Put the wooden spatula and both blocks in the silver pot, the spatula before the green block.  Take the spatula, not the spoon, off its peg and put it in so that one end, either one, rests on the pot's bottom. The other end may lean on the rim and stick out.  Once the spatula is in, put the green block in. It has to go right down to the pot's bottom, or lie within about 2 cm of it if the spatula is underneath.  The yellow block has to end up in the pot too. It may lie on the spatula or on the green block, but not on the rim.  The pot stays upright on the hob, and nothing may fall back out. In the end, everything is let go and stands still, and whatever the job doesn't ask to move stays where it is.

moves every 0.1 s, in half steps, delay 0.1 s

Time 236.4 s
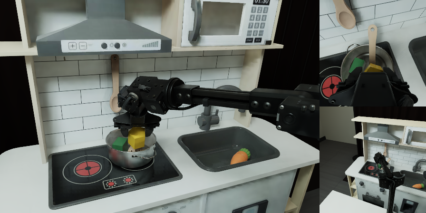C523 R488571378495581559401501490038

R500510497
R501514499
R503514497
R504516498
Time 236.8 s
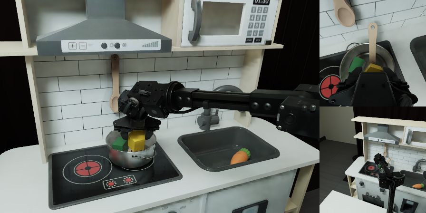C523 R488573378494580559401500489038

R503514500
R503508500
R501504499
hold
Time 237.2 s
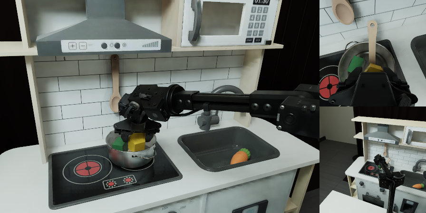C523 R488574378494580560401500489038

hold
R503502500500502500514
R503502500500502500507
R501502499499500499505
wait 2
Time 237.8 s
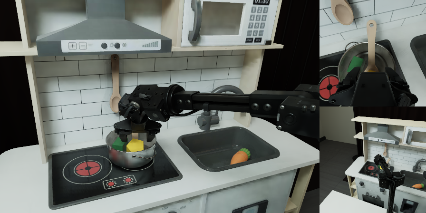C523 R488574378494580560400500490045

hold
R507476495
R511450491
R533452481490498499505
R552456475483498501505
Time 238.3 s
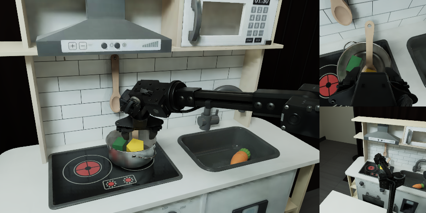C523 R490571376495581558401502488046

R558468477484500499500
R567474479484502499500
R572478473481500497500
R575476473483500498500
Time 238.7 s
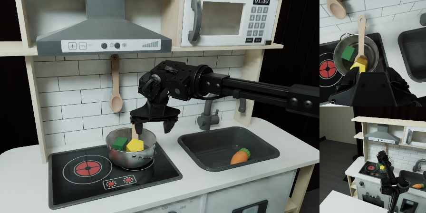C523 R497565371493586550401501484049

R574476475482502500500
R571478475482502500500
R563480478484502499500
R550486483487502499500
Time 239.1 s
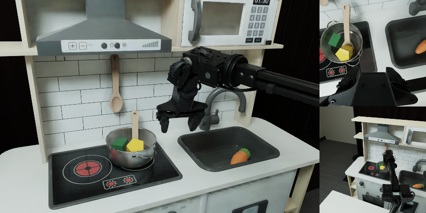C523 R512560365494593537402501481049

R540488485490502499500
R535492485490502499500
R530492487492502500500
R526494489493502499500
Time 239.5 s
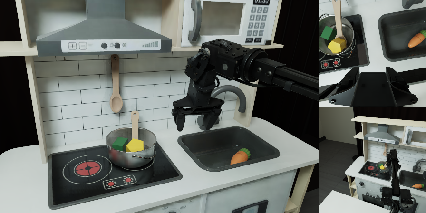C523 R518558363495595532402501480049

R522496490493502499500
R519496490493500502500
R519496490493500502500
R519496490494502500500
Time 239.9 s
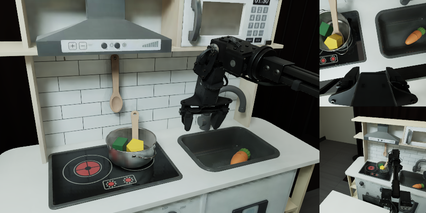C523 R522557361495596529402501480049

R518498492494502500500
R512500492
R507500495
R505500497
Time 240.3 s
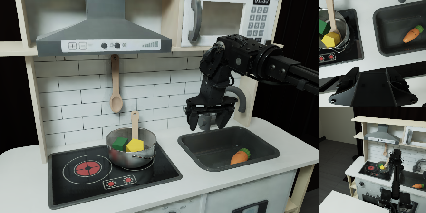C523 R524556361495596527402501480049

R505500497
R504500496
R504500496
R504500496
R504500496
R504500496
R504500496
R504500496
R504500498
hold
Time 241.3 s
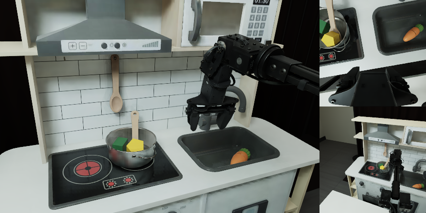C523 R524556360495596526402500480049

hold
hold
hold
hold
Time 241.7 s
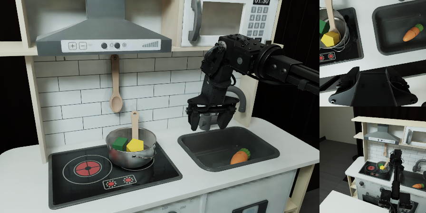C523 R524556360495596526402500480049

hold
hold
hold
hold
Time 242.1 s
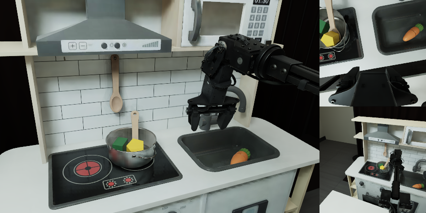C523 R524557360495596526402500480049

hold
hold
hold
hold
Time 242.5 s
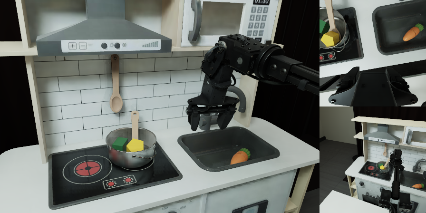C523 R524557360495596526402500480049

done
